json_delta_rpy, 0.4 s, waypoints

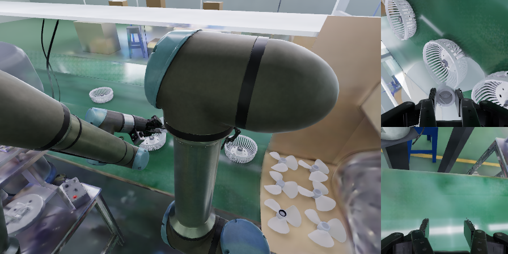R 400 -303 160, -24 43 -87, 57 79 23, 53. L 552 -85 156, 38 -72 -58, 14 66 -74, 30. Camera -135 -69 700, 77 -17 -62, -22 -97 0

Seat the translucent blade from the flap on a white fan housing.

{"right": {"position": {"x": -90.3, "y": -127.7, "z": -32.4}, "rotation": {"roll": -15.6, "pitch": -8.8, "yaw": 1.5}, "grip": 0.60}, "left": {"position": {"x": 46.7, "y": 19.7, "z": -20.7}, "rotation": {"roll": 23.5, "pitch": 11.9, "yaw": 2.5}, "grip": 0.00}}
